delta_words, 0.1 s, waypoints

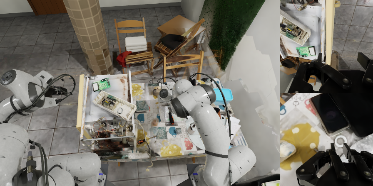R 277 1258 773, 35 87 36, 72 -1 -70, 28. L -481 794 524, 8 93 36, -98 14 -14, 89. Camera 1319, -1 83 56, 100 1 0

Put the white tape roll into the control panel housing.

R right 5 down 15 away 6 tipaway 0 close 1 L right 0 tipaway 0 open 1
